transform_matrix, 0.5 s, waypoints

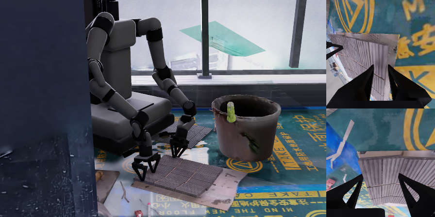R 381 -282 40, 14 -7 -99, -10 99 -8, 90. L 375 -42 24, 6 -56 -83, -9 82 -56, 35. Camera 1237 -1472 878, -51 79 -34, 84 55 0
right matrix: -0.985 -0.098 0.139 0.381 -0.109 0.992 -0.071 -0.282 -0.130 -0.085 -0.988 0.040; gripper: 0.090
left matrix: -0.994 -0.090 0.064 0.375 -0.111 0.821 -0.560 -0.042 -0.002 -0.564 -0.826 0.024; gripper: 0.035

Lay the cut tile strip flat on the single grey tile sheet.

right matrix: -0.988 -0.101 0.119 0.385 -0.079 0.981 0.174 -0.275 -0.134 0.163 -0.977 0.031
left matrix: -0.993 -0.093 0.069 0.375 -0.116 0.816 -0.567 -0.046 -0.004 -0.571 -0.821 0.025; gripper: 0.034
